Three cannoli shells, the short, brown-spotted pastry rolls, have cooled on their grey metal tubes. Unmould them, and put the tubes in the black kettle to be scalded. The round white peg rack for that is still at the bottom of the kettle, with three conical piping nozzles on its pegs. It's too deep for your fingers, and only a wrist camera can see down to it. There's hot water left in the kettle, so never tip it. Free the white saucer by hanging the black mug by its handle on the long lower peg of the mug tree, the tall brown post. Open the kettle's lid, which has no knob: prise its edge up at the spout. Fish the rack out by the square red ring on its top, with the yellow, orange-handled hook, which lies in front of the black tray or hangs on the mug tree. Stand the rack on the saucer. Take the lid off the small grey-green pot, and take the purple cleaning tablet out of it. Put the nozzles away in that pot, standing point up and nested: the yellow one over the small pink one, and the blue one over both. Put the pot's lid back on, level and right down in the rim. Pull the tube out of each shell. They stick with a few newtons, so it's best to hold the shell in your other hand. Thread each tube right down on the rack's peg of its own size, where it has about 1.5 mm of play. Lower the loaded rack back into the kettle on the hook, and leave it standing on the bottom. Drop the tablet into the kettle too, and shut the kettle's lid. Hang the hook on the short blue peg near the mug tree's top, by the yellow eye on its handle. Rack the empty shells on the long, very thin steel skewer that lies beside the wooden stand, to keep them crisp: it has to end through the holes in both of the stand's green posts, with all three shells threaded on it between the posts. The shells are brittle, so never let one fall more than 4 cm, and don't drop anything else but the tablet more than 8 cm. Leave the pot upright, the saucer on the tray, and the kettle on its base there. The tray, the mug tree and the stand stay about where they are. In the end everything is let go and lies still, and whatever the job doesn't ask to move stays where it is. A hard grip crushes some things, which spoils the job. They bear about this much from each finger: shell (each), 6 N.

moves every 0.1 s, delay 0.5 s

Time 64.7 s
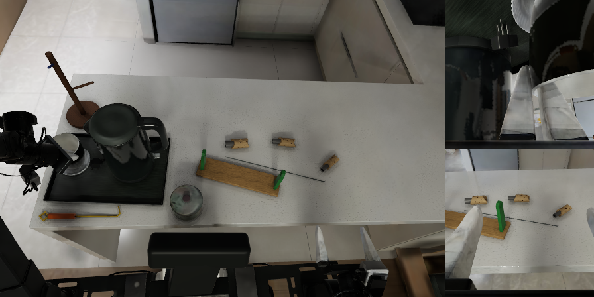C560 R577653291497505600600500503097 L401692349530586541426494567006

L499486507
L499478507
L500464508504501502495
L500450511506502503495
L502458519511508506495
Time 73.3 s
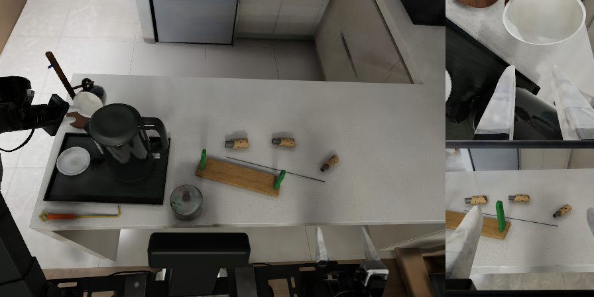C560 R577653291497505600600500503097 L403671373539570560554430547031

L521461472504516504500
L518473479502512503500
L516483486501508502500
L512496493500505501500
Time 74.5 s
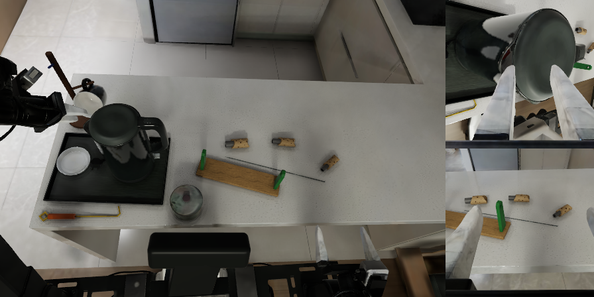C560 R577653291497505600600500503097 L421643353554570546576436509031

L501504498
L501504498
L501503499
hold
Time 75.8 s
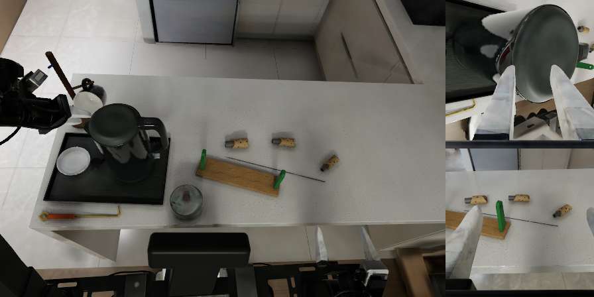C560 R577653291497505600600500503097 L423645352554571545577436509035

L505502500
L504501500
L502497500
L502493500
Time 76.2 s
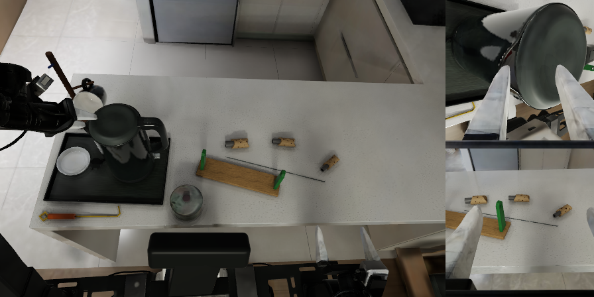C560 R577653291497505600600500503097 L424649353554571545576436510041

L501487500501499498500
L500481502502498496500
L504475501505497493500
L509470501507497491500
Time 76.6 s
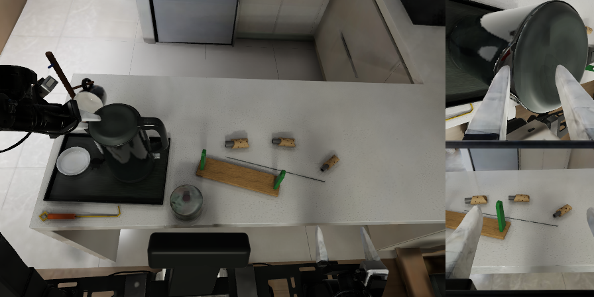C560 R577653291497505600600500503097 L426650353554571545576436510041

L516463502510496491500
L521462501510494491500
L528462501510495490500
L531464500509495490500
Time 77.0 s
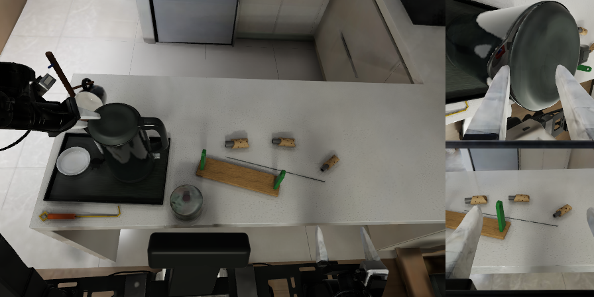C560 R577653291497505600600500503097 L426645353555569547573433513041

L533470501508497493500
L534474501507498495500
L529484501503500497500
L523492501
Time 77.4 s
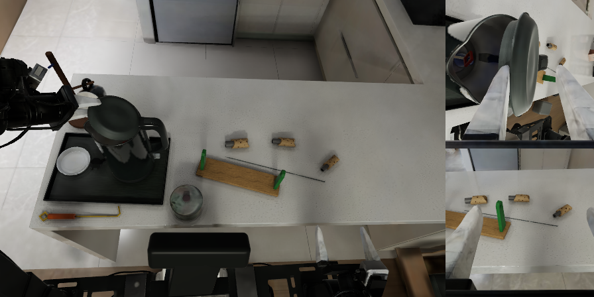C560 R577653291497505600600500503097 L433631354558555560562422511041

L514496501
L509497501
L505498501
L504498501
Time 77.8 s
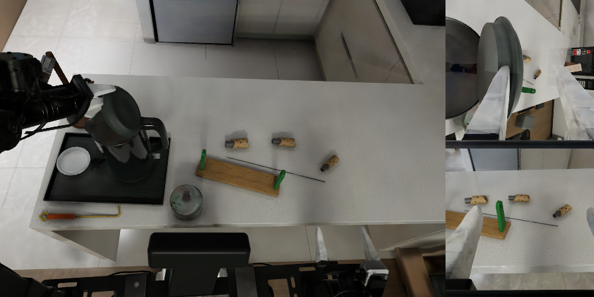C560 R577653291497505600600500503097 L444622355559546566555417508041

L503498501
L503498501
L497497500
L492497499
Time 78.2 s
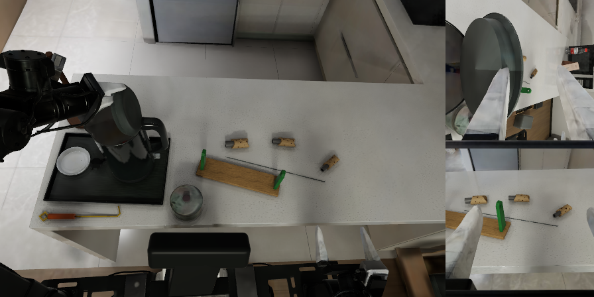C560 R577653291497505600600500503097 L448621355559546566555417508041

L478497497500500501500
L465496496500500503500
L473495497
L487495494500498506500
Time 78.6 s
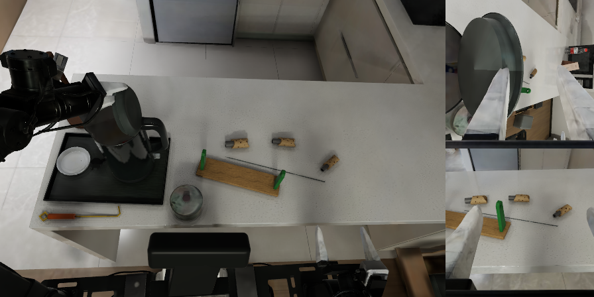C560 R577653291497505600600500503097 L449621355560546566555417508041

L498499489498500511500
L505499485496501515500
L510499485496502517500
L514499485496502516500
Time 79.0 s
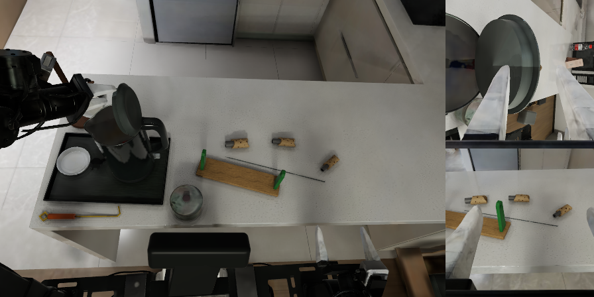C560 R577653291497505600600500503097 L439621354558548565557419509041

L514500488496502514500
L512500490497502511500
L508499495498502506500
L506499496499501505500
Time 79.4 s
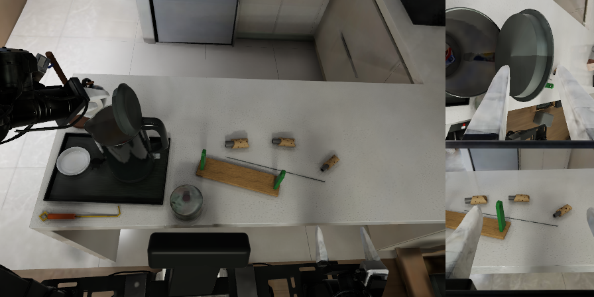C560 R577653291497505600600500503097 L440622349547563562572432513041

L505500497499500506500
L507500495498501506500
L507499495498501506500
L506499495498500506500
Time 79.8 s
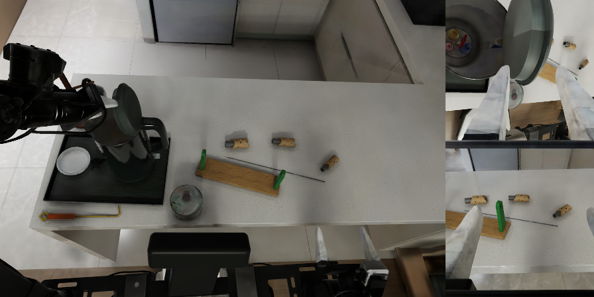C560 R577653291497505600600500503097 L444623345538572558582445515041

L506499496499501505500
L504499498
L502499500
hold
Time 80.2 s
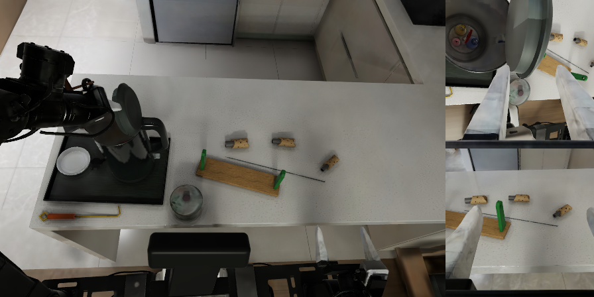C560 R577653291497505600600500503097 L445623343531577556586453517041

hold
L487499494497492498495
L473499487495485495495
L477498489497488497500
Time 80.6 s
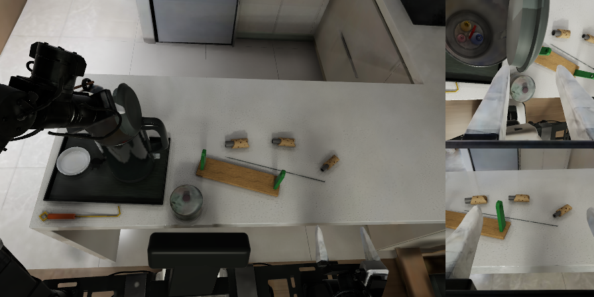C560 R577653291497505600600500503097 L447623342528579555588457517041

L476497486497488496500
L474499484495485494500
L468504481493482494500
L467503480493482494500
L468508480492482494500
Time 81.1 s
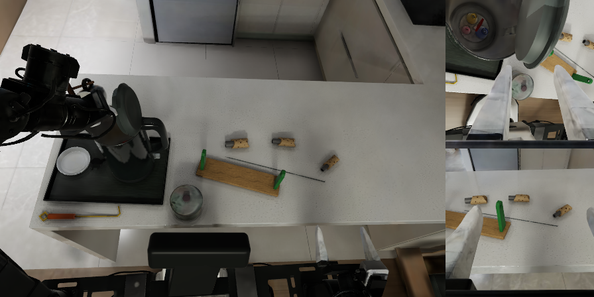C560 R577653291497505600600500503097 L440623338524580555584454531037

L468513481492482494500
L470520483491483495500
L471523484491483496500
L481517490494489497500
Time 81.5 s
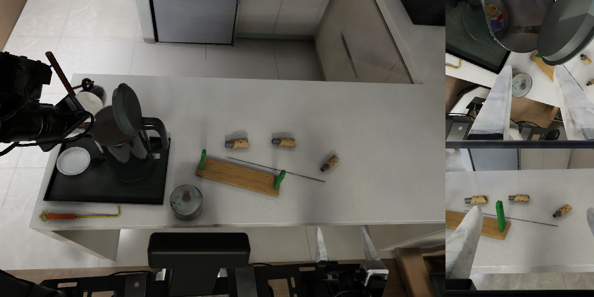C560 R577653291497505600600500503097 L431624332519583553571451551037

L484520491494491497500
L484526491494490497500
L482532488492489497500
L484534489491491497500
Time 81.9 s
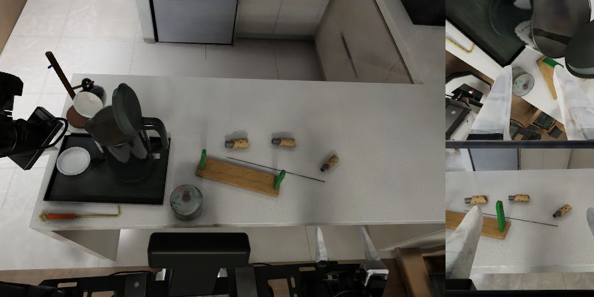C560 R577653291497505600600500503097 L419631325513588546552454572037

L485535490491492497500
L486536491491492497500
L490527493493494498500
L490528494493494498500
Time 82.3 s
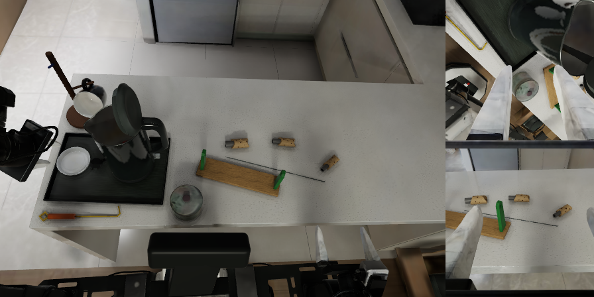C560 R577653291497505600600500503097 L413640322510591540541459582037

L488531493493492498500
L487537491491491498500
L491527493493494498500
L490527493494494498500
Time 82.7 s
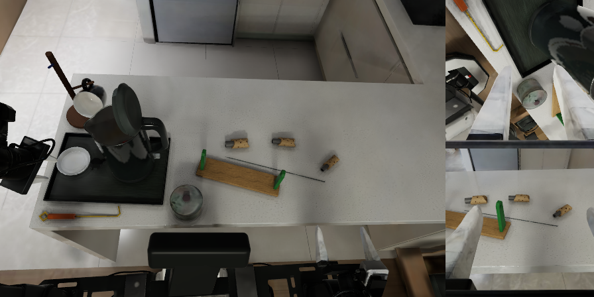C560 R577653291497505600600500503097 L408652318510594531531467589037

L488531493493493498500
L487536490491492497500
L491527492493494498500
L490526492494494498500
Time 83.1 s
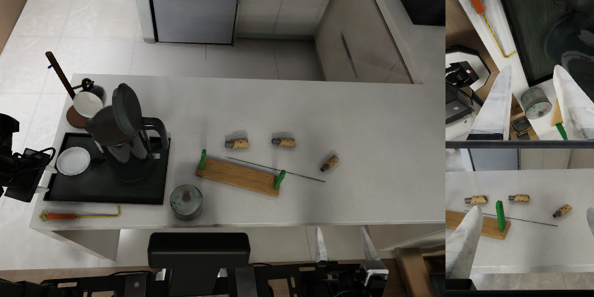C560 R577653291497505600600500503097 L405663316510597523522475594037

L488530493493493498500
L486535491491492498500
L490527492493494499500
L492521493495495499500
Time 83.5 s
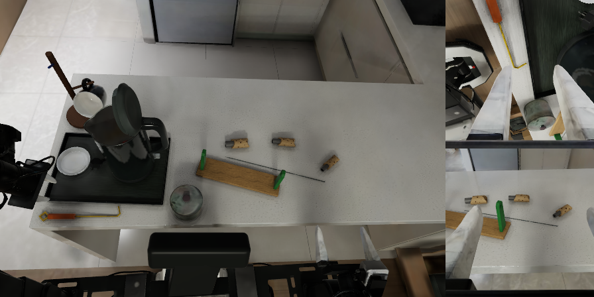C560 R577653291497505600600500503097 L400675313511598516514483598037

L493519495496495499500
L493519495495495499500
L494516495495496499500
L495512496497497499500
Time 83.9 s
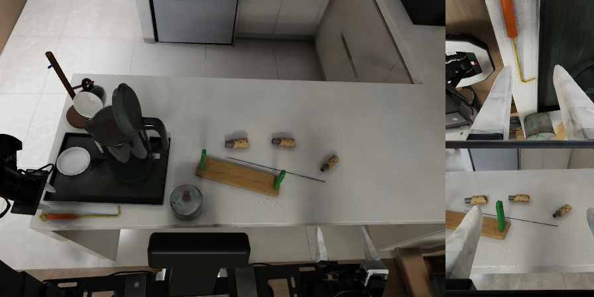C560 R577653291497505600600500503097 L396685311511599508505491599037

L496510497498497499500
L496509497498498499500
L496508497498498499500
L497508497498498499500
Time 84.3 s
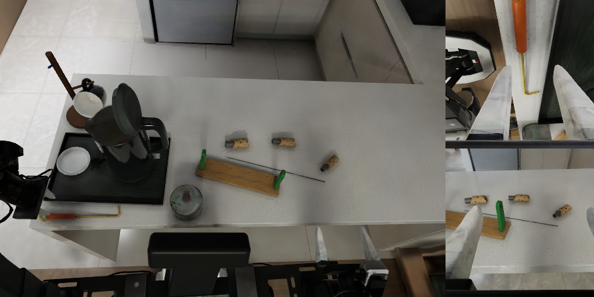C560 R577653291497505600600500503097 L394691309512599504500496600037

L497508497498498499500
L498506498
L498503499
hold
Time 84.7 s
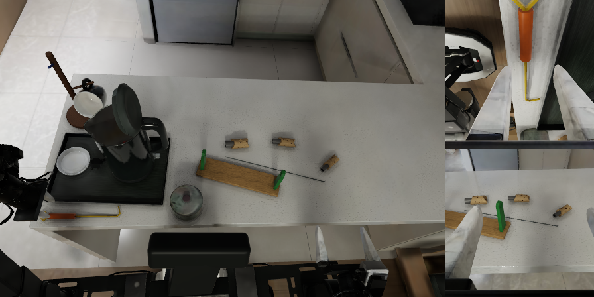C560 R577653291497505600600500503097 L393695308513599502497499600037

hold
hold
hold
hold
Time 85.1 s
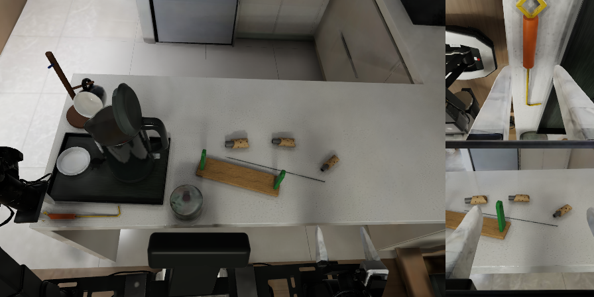C560 R577653291497505600600500503097 L392697308514599500496501600037

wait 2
L503512500
L506521500
L508524497499501500500
L507520497
L504512499
L503510499
L503509499
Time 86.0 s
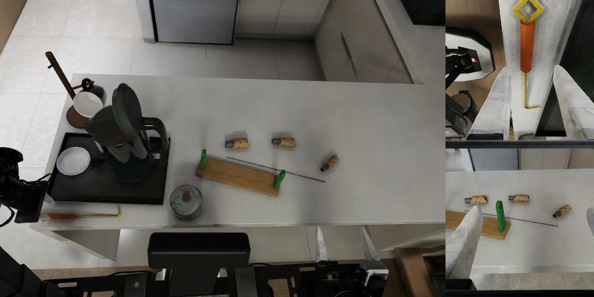C560 R577653291497505600600500503097 L392700308513599501495499600037

L503510498
L503509498
L502508499
L502508499
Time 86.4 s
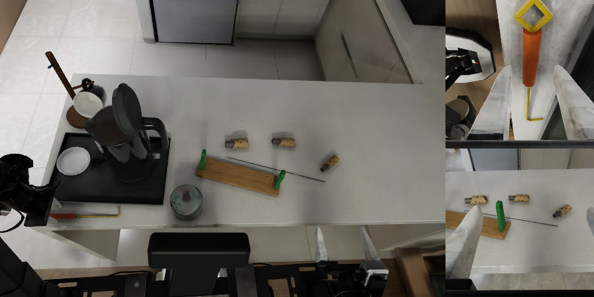C560 R577653291497505600600500503097 L393706308513599501496499600037

L502508499
L502505498
L502502498
hold
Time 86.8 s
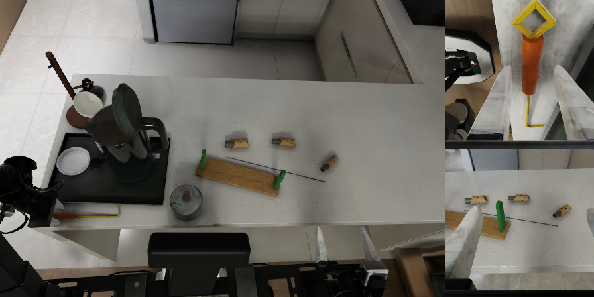C560 R577653291497505600600500503097 L394709308513599501496500600037

hold
hold
L501500500499500501470
L501500500500500501470
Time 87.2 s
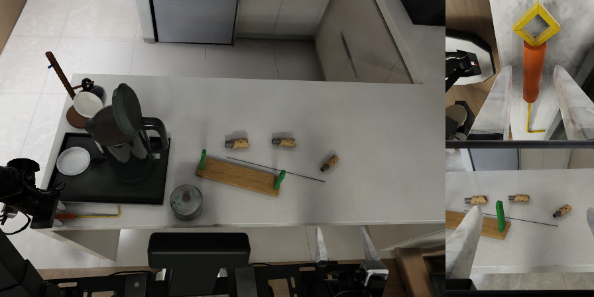C560 R577653291497505600600500503097 L394711308513599501496500600037

L500500501500501500483
L500499500500500500493
L500499500500500500493
L500500499500500500493
L501475503503502501490
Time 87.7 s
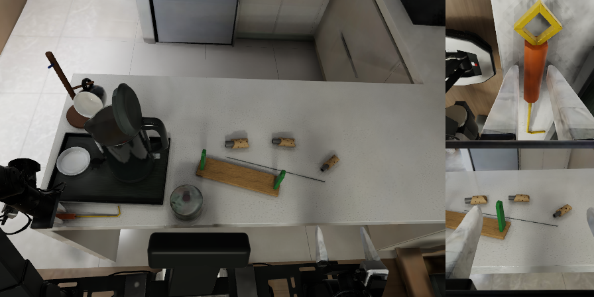C560 R577653291497505600600500503097 L395712308513599500496500600015

L502451506505505502490
L504436515512509505490
L506437519517512507490
L509439516517513508490
L509439516517513508490
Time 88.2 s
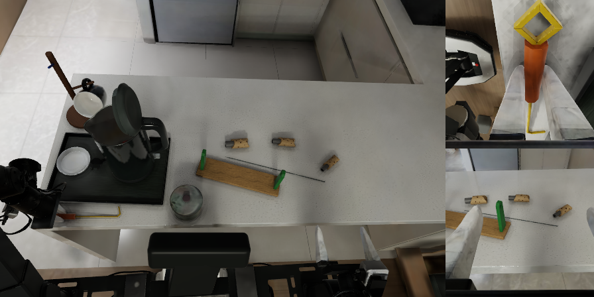C560 R577653291497505600600500503097 L395710306513599498496502600015

L510439517517513507490
L509439516517513507490
L509438515517513507490
L510438515517513507490
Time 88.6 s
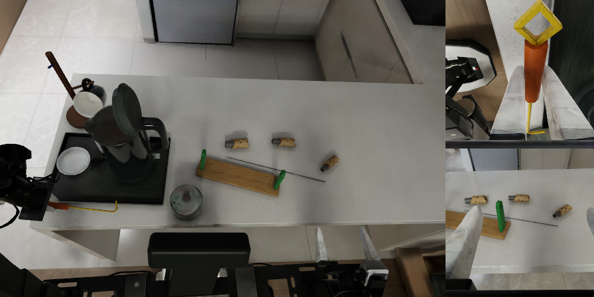C560 R577653291497505600600500503097 L397687311507599513511486598015

L510438516517513507490
L510438515516513507490
L510438515516512507490
L511437515517513506490
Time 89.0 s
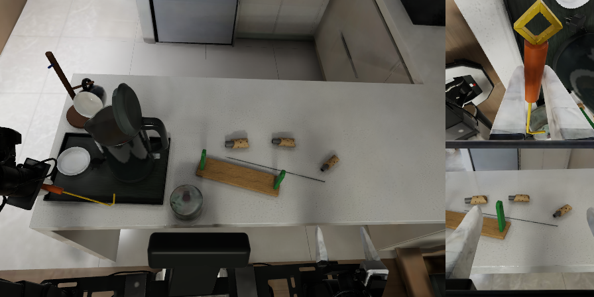C560 R577653291497505600600500503097 L401664317502595533530469590016

L511438515517513506490
L511439515516513506490
L512445515516513507490
L512450516516512508490
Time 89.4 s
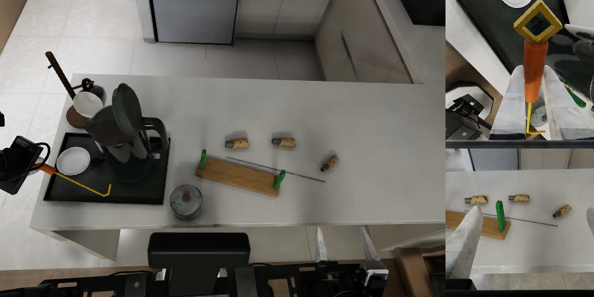C560 R577653291497505600600500503097 L404642322500586550549456575016

L512460517515512509490
L511465518515512509490
L511473516515511510490
L512478515514511510490
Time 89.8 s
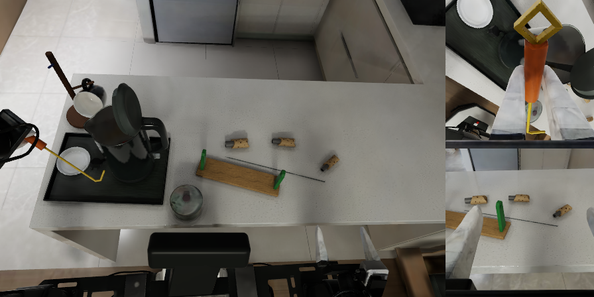C560 R577653291497505600600500503097 L408619328503574567566448554016

L514485514514511510490
L514488514514511510490
L514493514513511511490
L514496515512511511490
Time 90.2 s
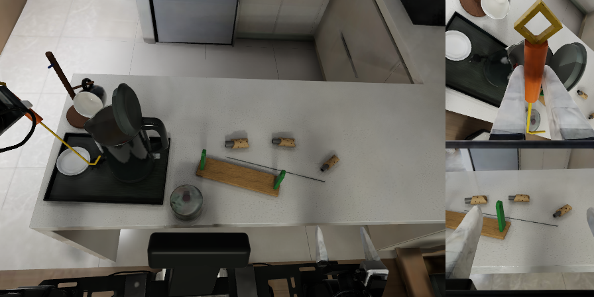C560 R577653291497505600600500503097 L412606335506560580580449532015

L515499515512511511490
L515500515513511511490
L514502515512511511490
L514503516512510512490
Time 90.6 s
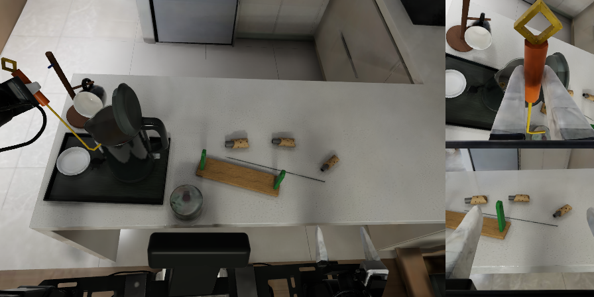C560 R577653291497505600600500503097 L417601341510546588591459510015

L514503516512510512490
L514504516511510511490
L508504510506506506490
L507505508505505505490
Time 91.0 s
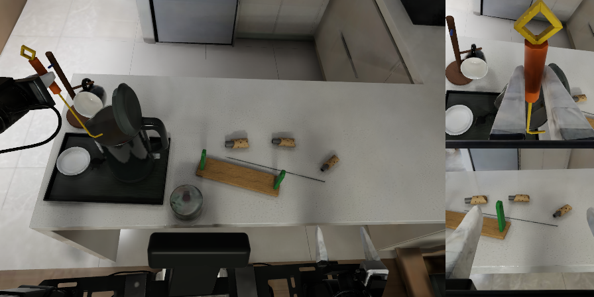C560 R577653291497505600600500503097 L422600347518533593596475490015

L508504508506505506490
L507503506505504504490
L505507503
L503508501
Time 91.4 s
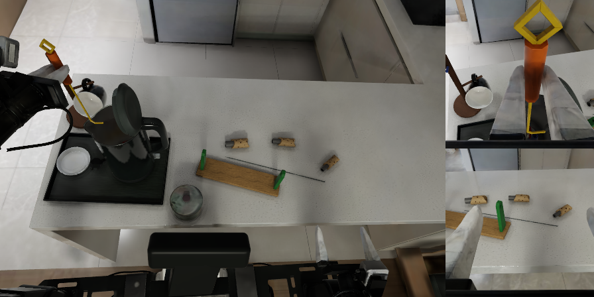C560 R577653291497505600600500503097 L426601353525523594597492477016

L503508500
L504508501
L504507501501500501490
L503507501
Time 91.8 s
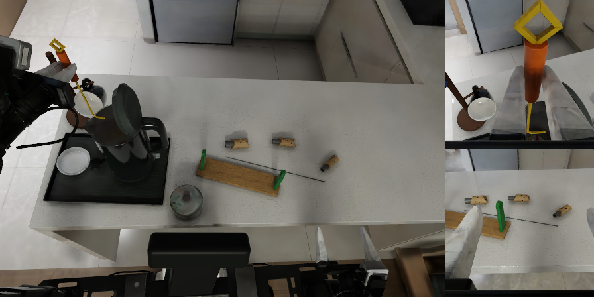C560 R577653291497505600600500503097 L428602355528519594596499472016

L502505500
L501502500
hold
hold
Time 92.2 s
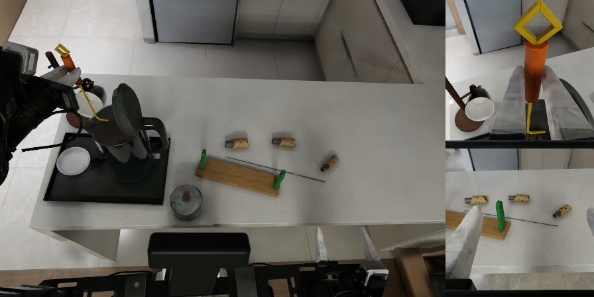C560 R577653291497505600600500503097 L430605355528518594596499471016

L501515501
L502530501501501500490
L502543501
L502532501
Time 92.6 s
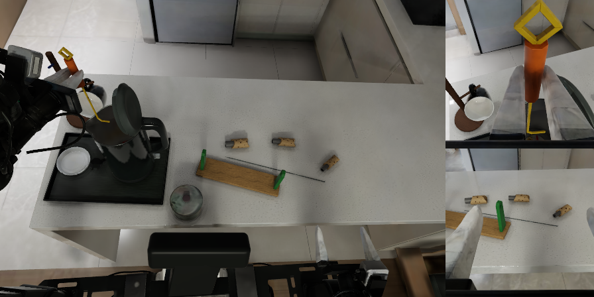C560 R577653291497505600600500503097 L430606355528518594596499471016

L498529503
L496530506
L493538507
L493533506
L495531505
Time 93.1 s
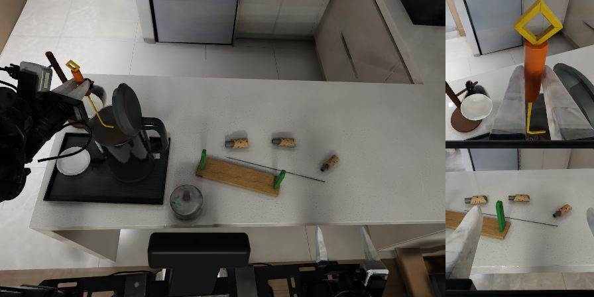C560 R577653291497505600600500503097 L430618356528518594596499471016

L496531504
L497531503
L500529501
L505517499500500499490
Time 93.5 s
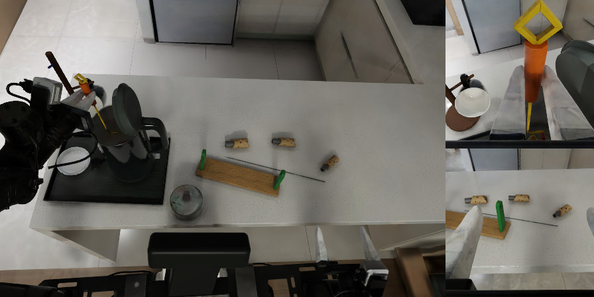C560 R577653291497505600600500503097 L429629358529518594595500470016

L509505497
L513500495
L515498494
L516499493
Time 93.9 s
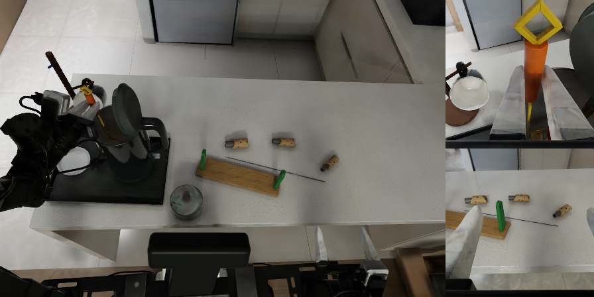C560 R577653291497505600600500503097 L428640360529518594596499470016

L515496494
L513493496
L508489498
L504485499
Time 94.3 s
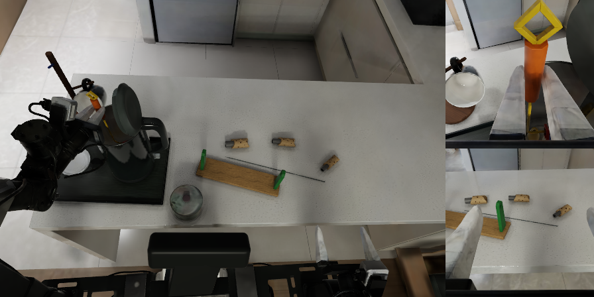C560 R577653291497505600600500503097 L432641359529517594596500471016

L497476499
L493468498502500500490
L492459498503500500490
L492453499504499500490
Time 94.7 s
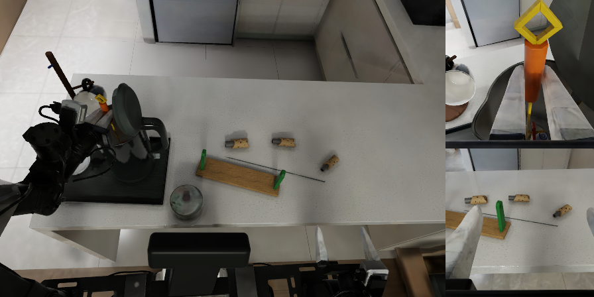C560 R577653291497505600600500503097 L437640357529519594596499470016

L494448499504500500490
L495446499503500499490
L495444499504500499490
L495443499504500499490
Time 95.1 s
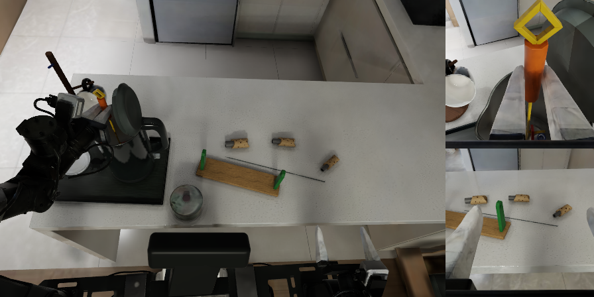C560 R577653291497505600600500503097 L435633356529520593595499470016

L496445500503500499490
L497446500
L498448500
L498452500
